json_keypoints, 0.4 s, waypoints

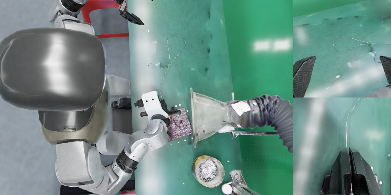R 206 18 28, 21 66 -72, 90 16 40, 1. L 165 277 164, 76 -32 -57, -37 -93 2, 82. Camera 147 -83 741, 1 16 -99, 100 -5 0
{"right": {"points": [180.8, -61.0, 115.4, 196.5, 16.3, 24.3, 215.1, 19.5, 32.6]}, "left": {"points": [74.2, 315.3, 232.3, 145.9, 229.9, 164.6, 184.2, 324.6, 162.9]}}

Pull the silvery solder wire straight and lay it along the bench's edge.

{"right": {"points": [179.7, -61.1, 114.5, 194.9, 16.2, 23.5, 213.0, 19.4, 31.4]}, "left": {"points": [149.0, 238.8, 191.8, 204.4, 147.1, 117.4, 259.6, 232.9, 122.9]}}
